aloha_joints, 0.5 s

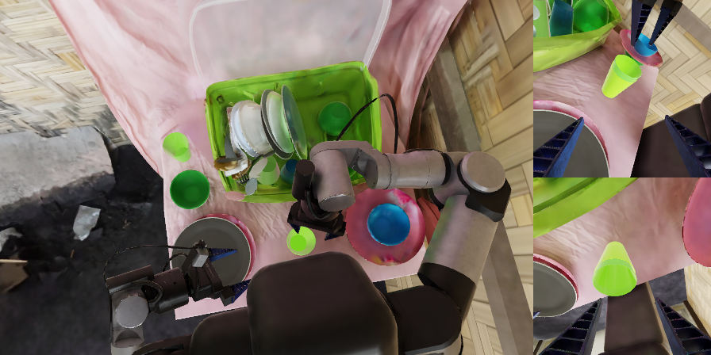R joints -73 -59 57 -125 -100 92 21, 204 -115 174, -23 6 -97, -45 -89 5, 70. L joints 25 31 6 -135 95 77 130, 166 77 150, 14 -91 -38, -78 -34 52, 103. Camera 150 17 1076, 24 -5 -97, -22 -98 0
[0.432, 0.535, 0.100, -2.357, 1.652, 1.337, 2.265, 0.99, -1.268, -1.027, 0.987, -2.189, -1.746, 1.608, 0.359, 0.68]

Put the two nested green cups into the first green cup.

[0.373, 0.479, -0.058, -2.410, 1.432, 1.286, 2.370, 1.00, -1.269, -1.213, 1.046, -2.286, -1.715, 1.605, 0.210, 0.39]
